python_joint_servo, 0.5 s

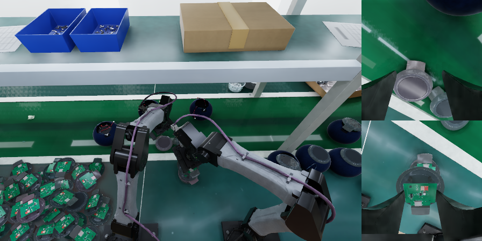R joints 47 83 69 -49 7 16, 225 0 148, 40 26 -88, 50 -87 -3, 58. L joints -16 123 96 -45 -21 -55, 455 138 39, 37 27 -89, 67 -74 5, 86. Camera -83 44 799, 63 -2 -77, -3 -100 0
right.servo_j([0.824, 1.442, 1.207, -0.853, 0.120, 0.282])
right.gripper.move(0.058)
left.servo_j([-0.278, 2.151, 1.667, -0.781, -0.366, -0.958])
left.gripper.move(0.086)

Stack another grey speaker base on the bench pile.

right.servo_j([0.802, 1.585, 1.132, -0.746, 0.112, 0.268])
right.gripper.move(0.043)
left.servo_j([-0.267, 2.226, 1.692, -0.791, -0.371, -0.980])
left.gripper.move(0.087)
